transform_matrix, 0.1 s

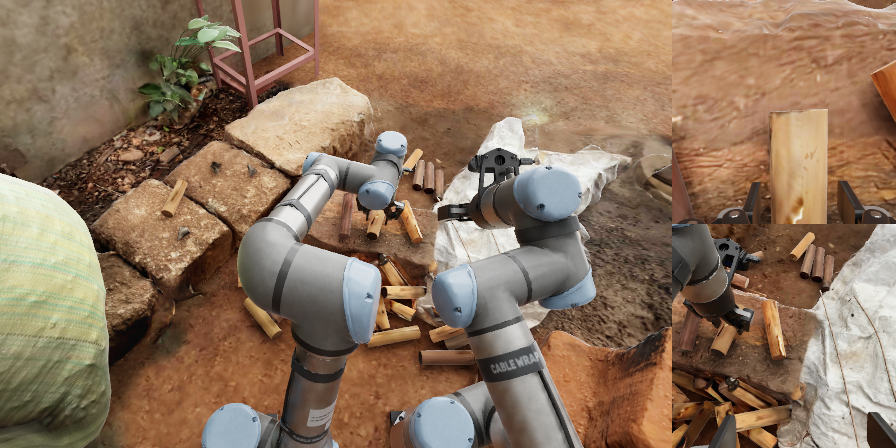R 373 -277 442, 50 -1 -87, 0 -100 1, 88. L 584 -141 138, -1 0 -100, -31 -95 0, 56. Camera -103 31 1100, 57 -4 -82, -3 -100 3
right matrix: 0.868 -0.004 0.497 0.373 0.002 -1.000 -0.011 -0.277 0.497 0.011 -0.868 0.442; gripper: 0.088
left matrix: 0.949 -0.315 -0.008 0.584 -0.315 -0.949 -0.001 -0.141 -0.008 0.004 -1.000 0.138; gripper: 0.056

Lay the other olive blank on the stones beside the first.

left matrix: 0.950 -0.314 -0.009 0.585 -0.314 -0.950 -0.001 -0.141 -0.008 0.004 -1.000 0.138; gripper: 0.015
